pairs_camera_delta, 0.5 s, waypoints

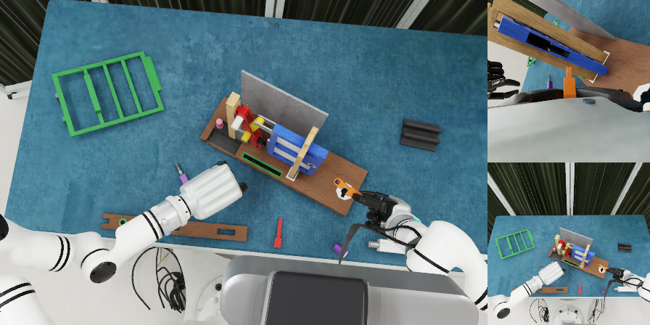R 236 68 968, -76 -44 47, 54 -4 84, 11, tips -9 85 130, -7 120 136, -15 90 84, -33 89 79, -52 94 76. L -37 63 979, 17 1 98, 86 -48 -15, 27, tips -7 68 135, -5 118 142, 6 84 87, 23 85 82, 42 91 79. Camera 1118, 0 -21 -98

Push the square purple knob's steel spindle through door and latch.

R: position x=-2 y=-28 z=+20 rotation rx=+14.8 ry=+6.1 rz=-8.6 grip=-11 thumb thumb_x=+0 thumb_y=+0 thumb_z=+0 middle middle_x=+0 middle_y=+0 middle_z=+0 ring ring_x=+0 ring_y=+0 ring_z=+0 | L: position x=-52 y=-2 z=+27 rotation rx=+15.2 ry=-8.2 rz=+4.6 grip=+7 thumb thumb_x=+0 thumb_y=+0 thumb_z=+0 index index_x=+0 index_y=-1 index_z=+0
